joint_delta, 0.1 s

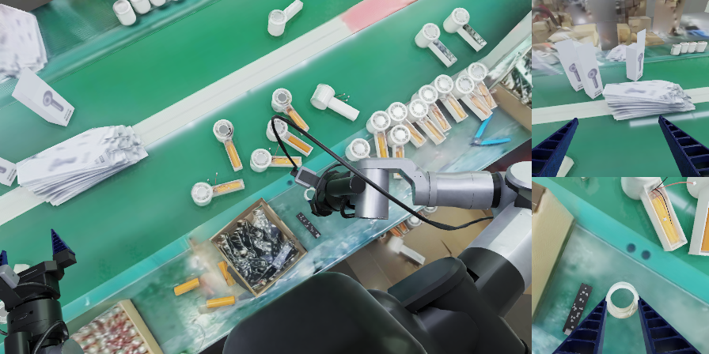R joints -15 -73 40 -128 -44 55 -66, 292 -249 57, 34 22 -92, 55 -83 0, 38. L joints 3 34 16 -115 40 35 96, 495 379 240, 96 -6 -28, -8 -99 -6, 103. Camera 173 -26 1023, 23 -14 -96, -52 -86 0

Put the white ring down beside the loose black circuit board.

R513508506524509478493462
